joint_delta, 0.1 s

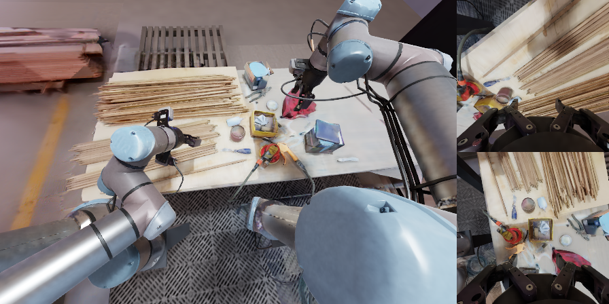R joints 67 -94 102 -98 -89 79, 475 -364 279, 0 0 -100, 98 -21 0, 87. L joints 36 -109 141 -154 -76 -21, 407 88 196, 50 -26 -82, 47 88 1, 87. Camera 92 -5 751, 37 -11 -92, -13 -99 6

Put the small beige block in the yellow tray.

done
